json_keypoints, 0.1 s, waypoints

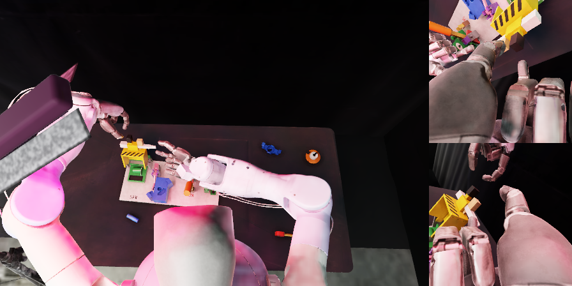R 494 150 214, 38 90 23, 13 -30 95, 59, tips -58 -55 201, -56 -126 203, -28 -74 101, -8 -76 93, 11 -84 84. L 563 285 228, -31 -11 -94, 95 -11 -30, 31, tips -49 75 195, -47 115 195, -28 79 96, -7 80 91, 12 87 82. Camera 74 -35 1201, 41 -1 -91, -3 -100 0
{"right": {"points": [448.0, 42.5, 186.4, 488.5, 161.7, 176.7, 498.8, 138.3, 251.1], "thumb": [-58.3, -54.9, 201.4], "index": [-55.7, -126.0, 202.8], "middle": [-28.2, -74.5, 100.9], "ring": [-8.4, -76.0, 92.7], "little": [11.2, -84.0, 83.8]}, "left": {"points": [600.6, 298.3, 340.9, 587.3, 282.5, 220.0, 538.9, 288.0, 235.4], "thumb": [-48.9, 75.0, 195.3], "index": [-47.0, 115.1, 194.6], "middle": [-27.7, 78.8, 96.3], "ring": [-6.9, 80.3, 90.8], "little": [12.4, 86.7, 82.1]}}

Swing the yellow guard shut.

{"right": {"points": [473.1, -13.8, 183.9, 510.6, 103.2, 155.0, 513.3, 95.4, 232.8], "ring": [-8.4, -75.9, 92.8]}, "left": {"points": [598.4, 334.8, 285.4, 584.9, 303.7, 167.3, 534.7, 307.1, 184.1], "thumb": [-48.5, 75.9, 195.0]}}
